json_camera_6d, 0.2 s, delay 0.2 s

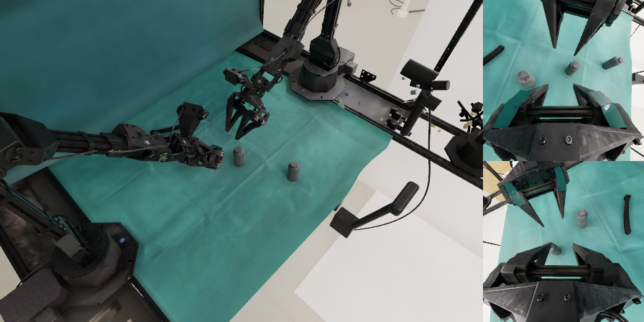R -26 -87 921, -55 82 14, -52 -47 71, 53. L -85 -19 878, 49 4 87, 84 26 -48, 59. Camera 775, 0 -60 -80
{"right": {"position": [-0.026, -0.087, 0.921], "rotation": [-0.652, -0.313, -0.691, -0.524, -0.472, 0.709], "gripper": 0.053}, "left": {"position": [-0.085, -0.019, 0.878], "rotation": [0.244, -0.965, -0.092, 0.838, 0.258, -0.480], "gripper": 0.059}}

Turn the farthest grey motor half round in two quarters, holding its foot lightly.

{"right": {"position": [-0.072, -0.095, 0.903], "rotation": [-0.782, -0.272, -0.560, -0.354, -0.547, 0.759], "gripper": 0.054}, "left": {"position": [-0.145, -0.005, 0.895], "rotation": [0.244, -0.932, -0.268, 0.801, 0.350, -0.486], "gripper": 0.060}}
